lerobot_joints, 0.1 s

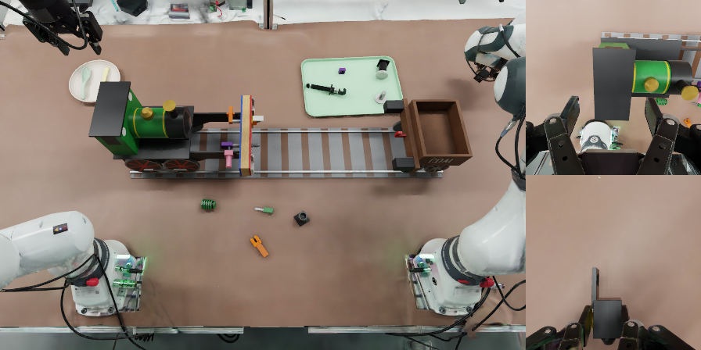R joints 3 42 -26 -101 19 153 21, 672 -798 71, 18 -20 -96, -76 -65 -1, 31. L joints 18 -22 -24 -114 -8 95 -4, 444 452 457, -1 0 -100, 3 -100 0, 70. Camera -92 21 1039, 35 1 -94, 0 -100 -1
{"right_j1.pos": 2.7, "right_j2.pos": 41.5, "right_j3.pos": -25.5, "right_j4.pos": -100.8, "right_j5.pos": 18.7, "right_j6.pos": 152.6, "right_j7.pos": 20.6, "right_grip.pos": 36, "left_j1.pos": 17.9, "left_j2.pos": -22.1, "left_j3.pos": -23.8, "left_j4.pos": -114.3, "left_j5.pos": -8.2, "left_j6.pos": 95.1, "left_j7.pos": -4.5, "left_grip.pos": 82}

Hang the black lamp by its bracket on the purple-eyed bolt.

{"right_j1.pos": 4.5, "right_j2.pos": 39.0, "right_j3.pos": -27.5, "right_j4.pos": -102.8, "right_j5.pos": 17.3, "right_j6.pos": 151.1, "right_j7.pos": 21.5, "right_grip.pos": 0, "left_j1.pos": 17.9, "left_j2.pos": -22.1, "left_j3.pos": -23.8, "left_j4.pos": -114.3, "left_j5.pos": -8.2, "left_j6.pos": 95.1, "left_j7.pos": -4.5, "left_grip.pos": 82}
